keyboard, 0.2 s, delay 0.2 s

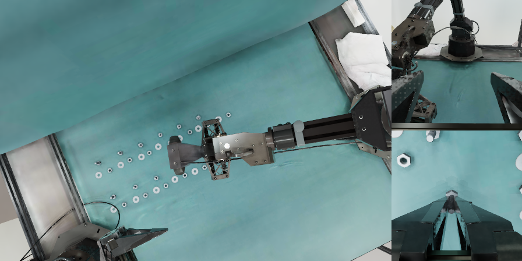R 51 722 21, -2 100 0, -17 -1 99, 3. L -45 454 -161, 89 -3 45, 45 -1 -89, 62. Camera 760, 0 99 11, 100 0 0

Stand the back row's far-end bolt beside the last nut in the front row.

R> x3
